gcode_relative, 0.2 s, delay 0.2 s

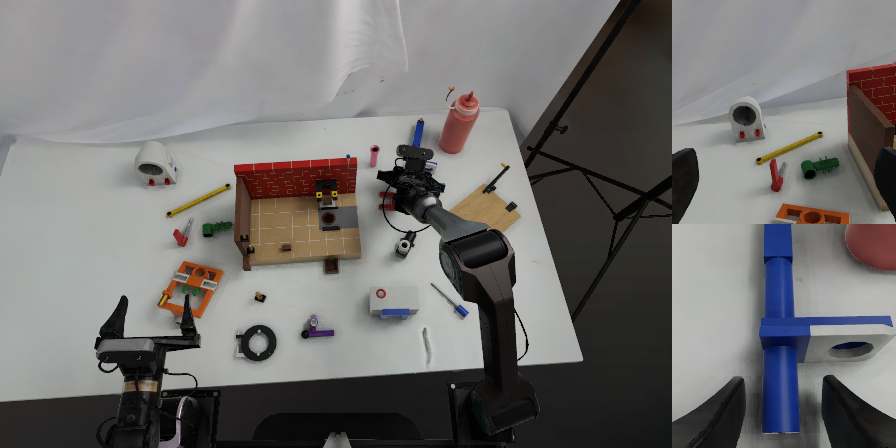R 556 -213 27, 67 -20 -71, -27 -96 0, 44. L 183 311 221, 99 5 -12, 3 -99 -15, 100. Camera -7 -10 940, 42 0 -91, -3 -100 -1

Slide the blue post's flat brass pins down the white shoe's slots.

T1 G91 G1 X3.8 Y-1.0 Z-3.9 A0.0 B0.0 C0.0 S43.3
